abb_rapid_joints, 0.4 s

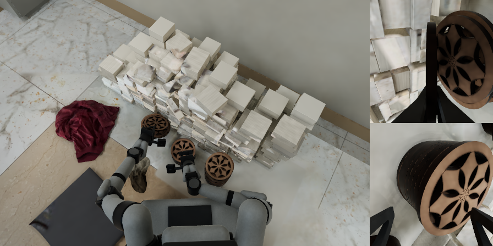R joints -13 27 -69 -107 -61 59 -39, 399 10 104, 55 9 -83, 82 14 55, 88. L joints -24 33 -45 -66 -46 -2 3, 579 192 126, 81 -30 -50, -47 18 -87, 9. Camera 44 42 1382, 41 -2 -91, -2 -100 1
T_ROB_R: MoveAbsJ [-12.9,26.6,-69.5,-106.7,-61.4,58.8,-39.5], vmax, fine, tool0;
T_ROB_R: g_MoveTo 88.4;
T_ROB_L: MoveAbsJ [-24.3,32.5,-44.6,-65.7,-46.4,-2.1,2.9], vmax, fine, tool0;
T_ROB_L: g_MoveTo 9.1;

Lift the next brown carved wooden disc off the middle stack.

T_ROB_R: MoveAbsJ [-10.0,24.9,-67.4,-102.4,-60.7,55.2,-36.4], vmax, fine, tool0;
T_ROB_R: g_MoveTo 90.0;
T_ROB_L: MoveAbsJ [-24.3,32.7,-44.7,-65.9,-46.1,-2.3,1.8], vmax, fine, tool0;
T_ROB_L: g_MoveTo 40.2;
